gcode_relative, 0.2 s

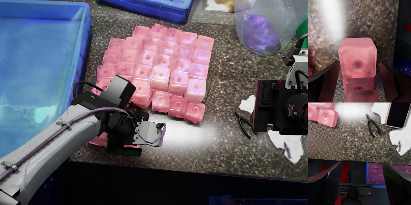R 280 -259 250, 51 2 -86, 5 -100 0, 72. L 258 78 50, -7 -40 -92, -99 12 2, 71. Camera 111 -11 705, 38 2 -92, 6 -100 0

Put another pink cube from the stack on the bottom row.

T1 G91 G1 X0.0 Y0.0 Z0.0 A0.0 B0.0 C0.0 S72.1
T2 G91 G1 X3.9 Y0.1 Z23.3 A0.4 B-1.7 C7.3 S71.3
